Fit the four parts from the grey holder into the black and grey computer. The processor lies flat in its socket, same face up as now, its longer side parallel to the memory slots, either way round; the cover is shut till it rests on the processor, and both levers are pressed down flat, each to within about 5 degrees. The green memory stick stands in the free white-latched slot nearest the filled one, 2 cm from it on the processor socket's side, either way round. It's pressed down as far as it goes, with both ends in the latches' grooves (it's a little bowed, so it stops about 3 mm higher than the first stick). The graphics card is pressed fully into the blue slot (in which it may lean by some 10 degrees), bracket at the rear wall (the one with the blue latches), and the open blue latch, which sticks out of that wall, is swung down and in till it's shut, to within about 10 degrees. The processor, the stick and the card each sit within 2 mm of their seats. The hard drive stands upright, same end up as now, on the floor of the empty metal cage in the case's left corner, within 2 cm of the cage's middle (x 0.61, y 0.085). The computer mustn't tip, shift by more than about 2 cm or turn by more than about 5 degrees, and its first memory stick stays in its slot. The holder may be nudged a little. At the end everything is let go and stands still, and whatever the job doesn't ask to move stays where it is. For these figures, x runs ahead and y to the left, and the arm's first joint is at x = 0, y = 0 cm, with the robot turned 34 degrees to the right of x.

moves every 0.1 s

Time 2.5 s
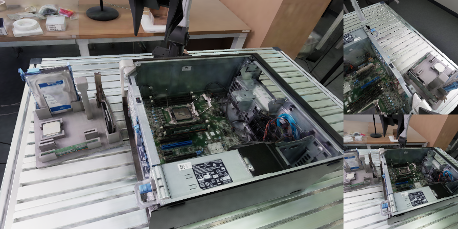C547 R489566370479564426404502529074

R476505489504493502500
R452509478508486505500
R433515468513480506495
R432524468517475507495
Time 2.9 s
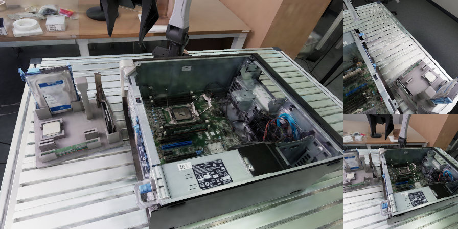C547 R472565362480567428403496523068

R441527470518470506495
R444525474518468506500
R443524475517468507495
R442526478516469508500
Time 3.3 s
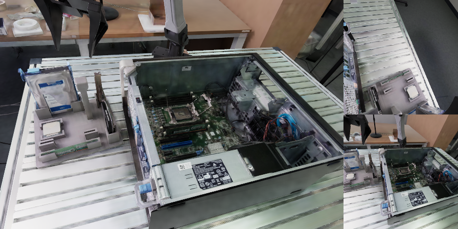C547 R447569348489574433401483498063

R446536481512471512500
R449546484509473516500
R464566492511477511500
R471577490512480507500
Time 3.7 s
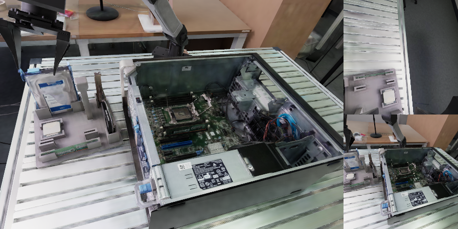C547 R431580342492577437408470475062

R482587491513485500500
R491594493514489495500
R497587498513493493500
R500578500512495493500
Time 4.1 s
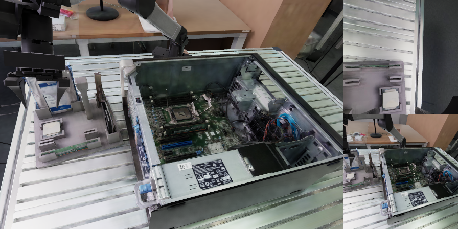C547 R427606340501585448410478462062

R501559501508497495500
R501547501506497496500
R500530501504498498500
R500522501503498499500
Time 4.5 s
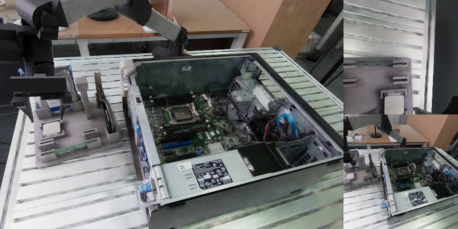C547 R427615340504587451410482460062

R501519502503499498500
R501518502503499498500
R502518503503499498500
R502518503503499498500
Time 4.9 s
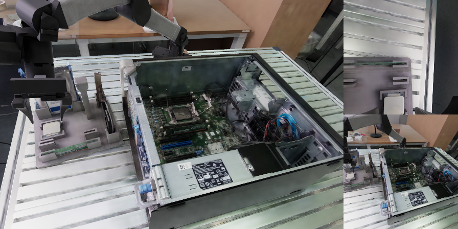C547 R427616340504587452410482460062

R502516503503499498500
R502513503
R502509503
R502503502
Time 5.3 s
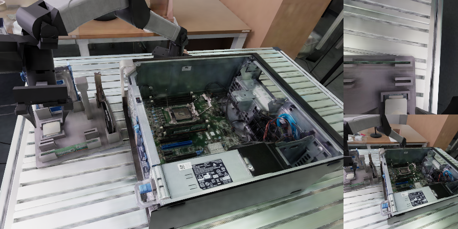C547 R427621340506588453410484458062

R501498501
R502497501
R501497502
R501497501
R501498502
R501498501
R500497501
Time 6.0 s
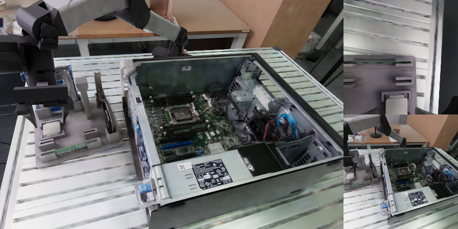C547 R427621340506588454410485458062

R501497500
R500497500
R500497500
R499497500
R500497499
R500497499
R500497499
R499497500
R499501500
R498506500500501500500
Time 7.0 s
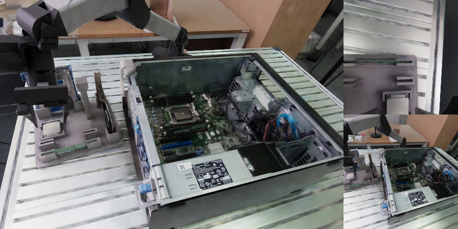C547 R428621341507589455410486458062

R498505500
R497505498
R496507498
R496508498499501500500
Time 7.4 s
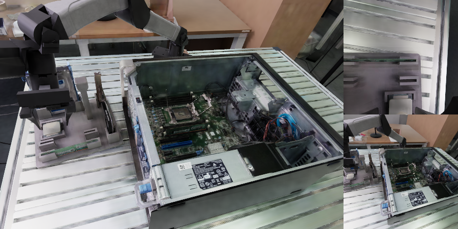C547 R428624342508589456410487458062

R494506498
R493506497499502501500
R493508497
R494508497
R494508497
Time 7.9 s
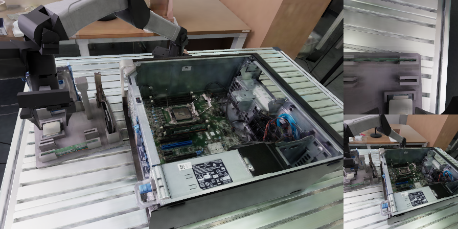C547 R428624342508589456410487458062

R494508498
R494508498
R495508498
R495508498
R495508499
R496509499
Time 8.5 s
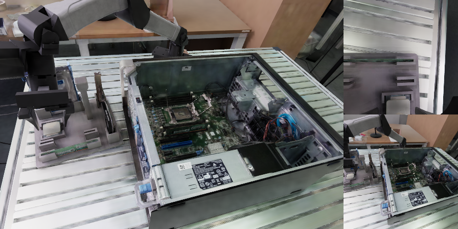C547 R427624341506589455410486459062

R498508500
R500505500
hold
R500496499
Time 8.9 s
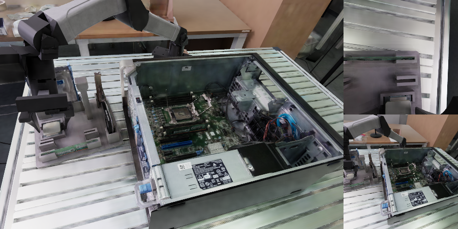C547 R427627341507589456409487460062

R500496499
R500496499
R500496499
R500496499
R501497500
R501498500
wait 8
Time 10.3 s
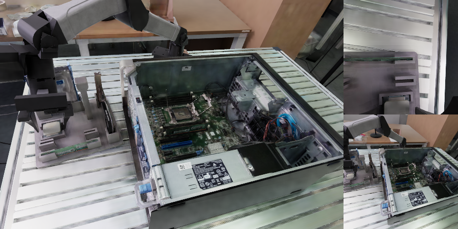C547 R426626341506589455409486460062

R501500501500500500493
R501500500500500500493
R501500500500500500487
R500500500500500500487
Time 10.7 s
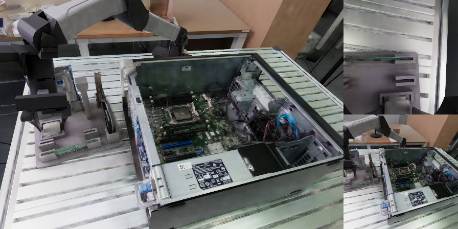C547 R426626341506589455409486460047

R500500501500500500487
R500500501500500500487
R500500500500500500493
R500500500500500500487
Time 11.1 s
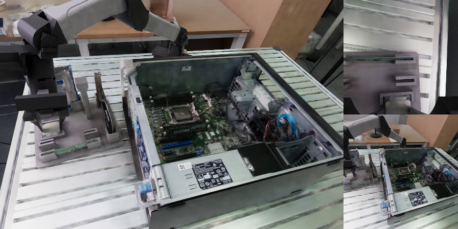C547 R427626341507589455409487460040

R500500500500500500493
R500500500500500500493
R500500500500500500493
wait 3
R500495500
R500489500
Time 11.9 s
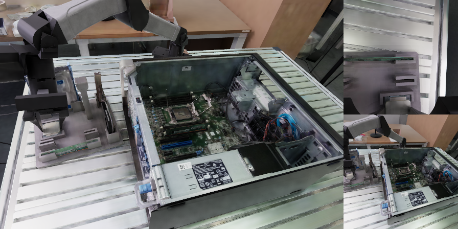C547 R427626341507589455409487460040

R500472500497499502490
R499455499495498504490
R499433499491497507490
R499412498488496510490
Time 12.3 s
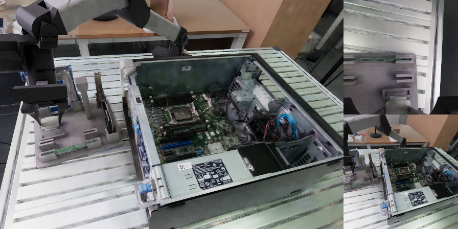C547 R427618342505588454410484459040

R500398497484495513490
R502395497483494514490
R520408502487487510490
R537425507492481507490
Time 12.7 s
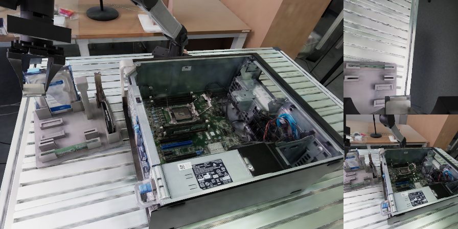C547 R428587341497580440416465458040

R560455513501473500490
R576476518508468495490
R590493520512464493490
R595502522513462492490
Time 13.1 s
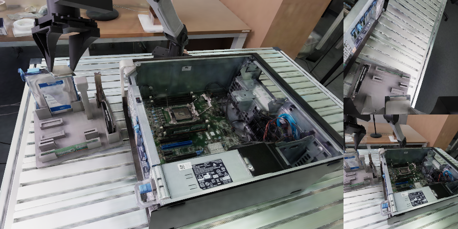C547 R448578346514583446431469434040

R594503526510461494490
R589497525505461497490
R585493524499462499490
R583491520496462499490
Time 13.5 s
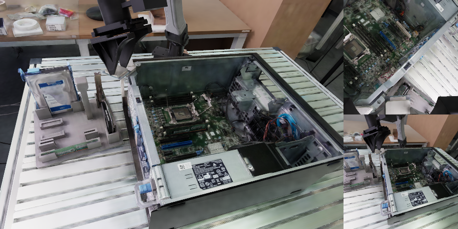C547 R476580354535587465461479410040

R582492517494462499490
R580494515493463499490
R580502516495464498490
R578507517497465497490
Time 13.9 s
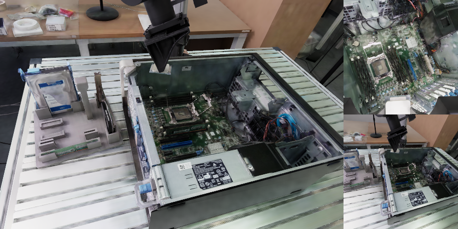C547 R503580361547585478497477403040

R565527513505470496490
R553545511512475496490
R531565507516483497490
R516580504519489497490
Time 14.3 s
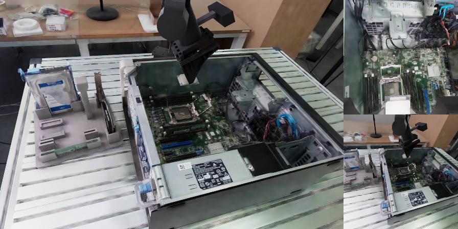C547 R520593366553585502521489403040

R506579499512493498490
R502570494504495499490
R500550490497496500490
R499536487495497501490
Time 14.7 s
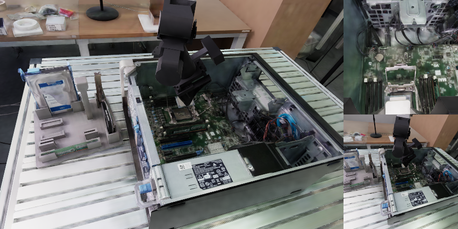C547 R521613368554583512525498403040

R499522486495497501490
R499515489497498501490
R499510493
R500509496
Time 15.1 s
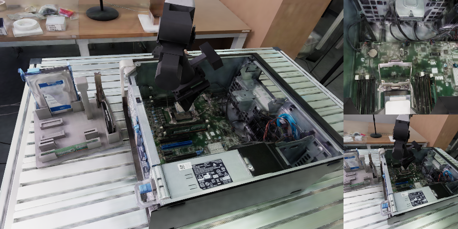C547 R520615366553584509526494404040

R500509498
R500509499
R500507499
R500504499
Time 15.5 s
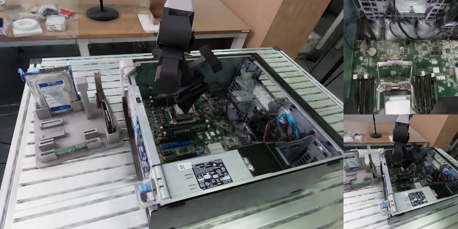C547 R520618365553584511526495404040

hold
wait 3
R501501500
R501504502
R501506503500499500490
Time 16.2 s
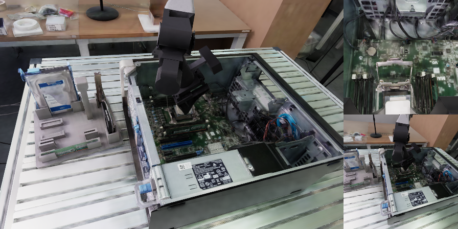C547 R520618365553584511527495404040

R501508506
R501508506
R502508506502499500490
R501505505
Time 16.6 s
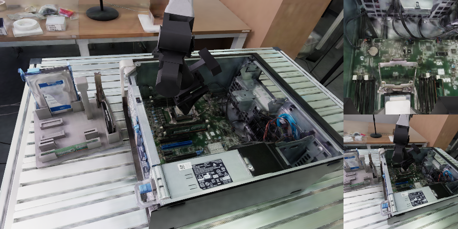C547 R521620367553584512528496404040

R501504503
R500503503
R500503503
R500503503
R500503503
R500502503
R500502503
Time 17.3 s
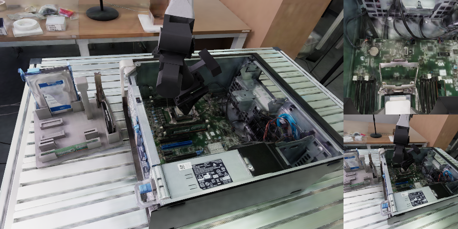C547 R521621367553584513528497404040

hold
hold
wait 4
R500501499
hold
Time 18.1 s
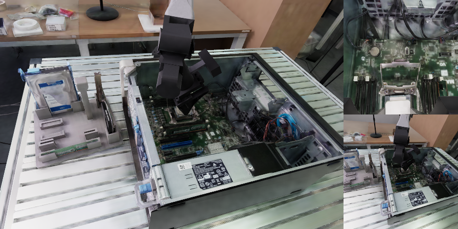C547 R521621367553584513528497404040

hold
hold
R500507500
R500508501
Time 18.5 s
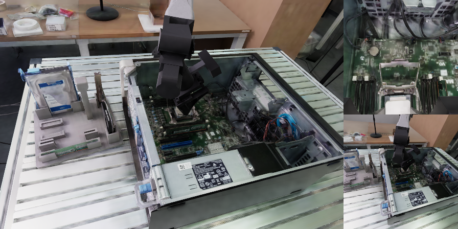C547 R521622367553584513529497404040

R500509501
R500506500
R500505501
R500505502
R499505500
R497504498
R496504496
R495504493
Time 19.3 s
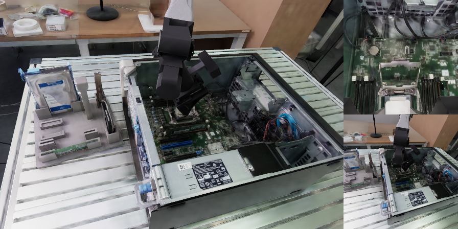C547 R521623367553584513529497404040

R494504491
R494503491
R492503491
R491502490
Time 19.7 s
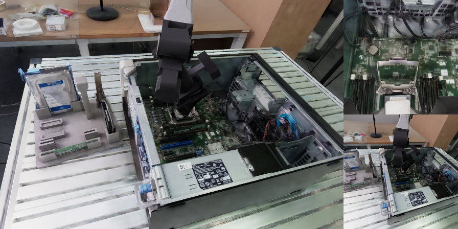C547 R521623366553583515530499405040

R492503490
R493503491
R494503491497501501490
R494503491497501501490
R494503491497501501490
R494503491497501501490
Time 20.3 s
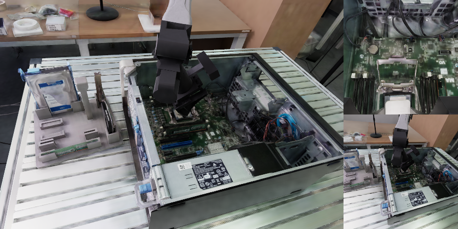C547 R520622366554583516529499404040

R500500500500500500490
hold
hold
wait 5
R500500500500500500514
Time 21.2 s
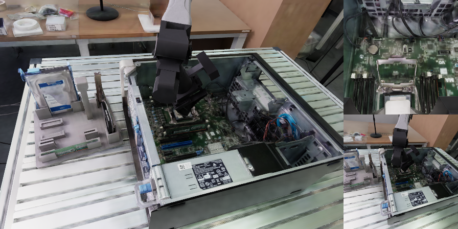C547 R520622366554583516529499404041

R499500500500500500512
R499500500500500500509
R502499496
R502498497
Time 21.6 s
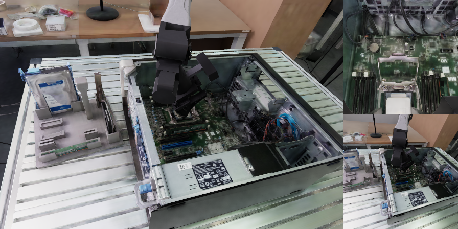C547 R519623366553583517529500404049

R502498499
R502498499
R502498499
R498488498499500502500
R493477497498500505500
R495471497496501512495
R497467498494501519495
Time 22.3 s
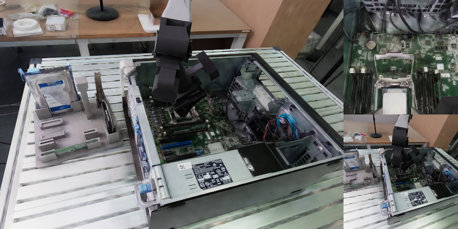C547 R518620364549586513529498404044

R499467504494501524492
R502469507495502527500
R499474511496504528491
R495478513497505529500
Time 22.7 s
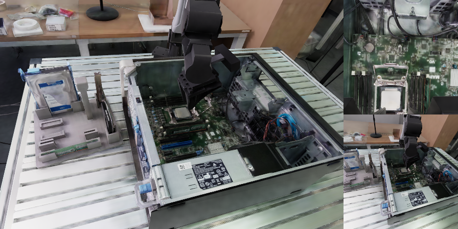C547 R522611363528596506533496406034

R492478512497506529493
R491476511496506530500
R490480510497506522500
R488484509498506515500
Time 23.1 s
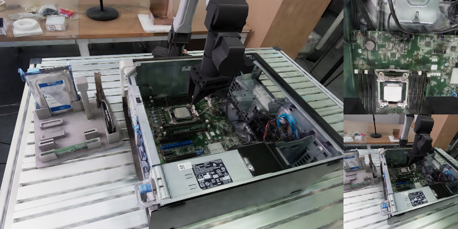C547 R524608364506600502534500406030

R487487509499506509500
R488489508499505506500
R491489509500504504500
R493490509500503503500
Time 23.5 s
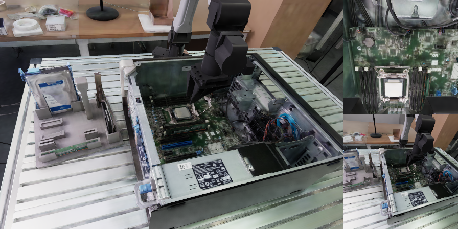C547 R522607364502600500531500405030

R494492509500502502500
R495496508
R497500507503501501500
R499503505503500501500
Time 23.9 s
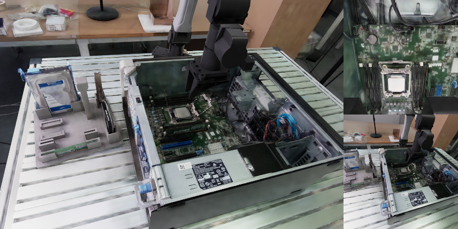C547 R521604366500600500529499404030

R500503503
R501503500
R501503500
R501503499
R501503499
R501503499
R501503499
R501503500
R501503500
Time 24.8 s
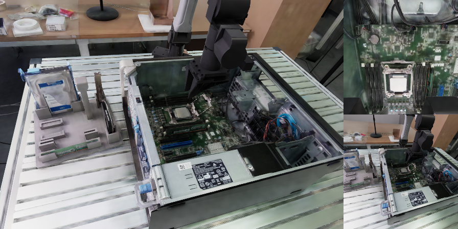C547 R521604366500600501529501404030

R501502499
hold
hold
hold
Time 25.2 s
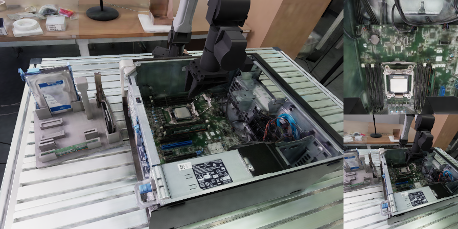C547 R521605367500600502529502404030

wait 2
R515499503500500497488
R529499507501500494488
R540499511501501492495
R547499514502501490496
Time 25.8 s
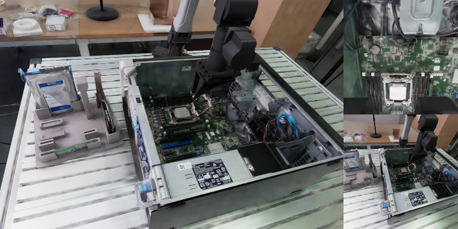C547 R528605368503600502531501405014

R548498515502503489488
R545497515502504488500
R537510512501504490500
R529522509501504491496
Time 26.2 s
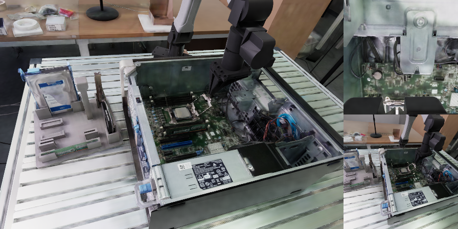C547 R540608373511599506531502405002

R514525504500504494500
R502521498498503496500
R493505490497502498500
R487494489497502500500
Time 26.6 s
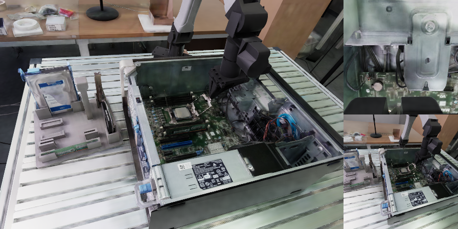C547 R541613374513599507529502404000

R480486487497501501500
R474483486496500503500
R468484485496500504500
R465486487496499505500
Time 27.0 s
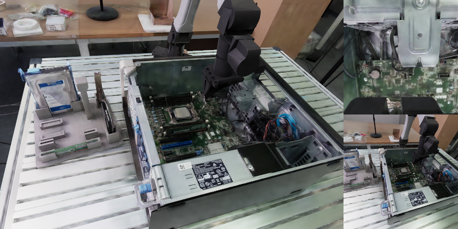C547 R536611371514599505527501404000

R467489488497499505500
R469492489497498505500
R471497489497498505500
R471502489497498505500
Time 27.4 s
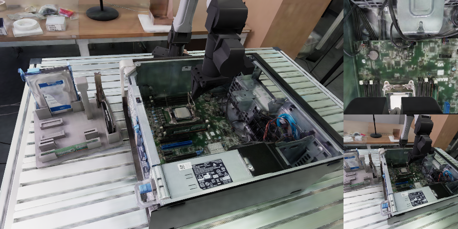C547 R525611368509600503526501404000

R473508489498498505500
R474515489498498505500
R482514492499498504500
R487516494498498504500
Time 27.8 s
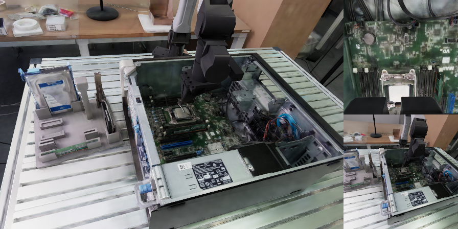C547 R518614366506600503527501404000

R490515494498498503500
R490516494497499503500
R492511494498499502500
R493510494498499502500
